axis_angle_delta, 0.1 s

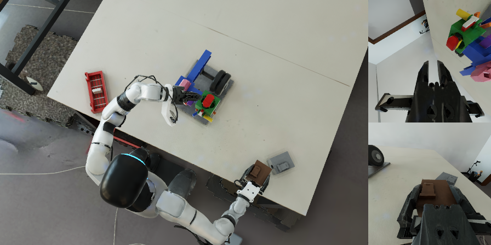R 254 -395 77, 98 -17 -9, -17 -98 6, 68. L 374 -67 279, 43 -80 -41, 19 52 -83, 20. Camera 27 -169 1398, 21 9 -97, 41 -91 0

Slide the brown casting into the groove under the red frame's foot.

right position: 2.5 3.2 -0.2; rotation: -0.22 0.51 0.83 20.5; gripper: 2.8
left gripper: 2.0
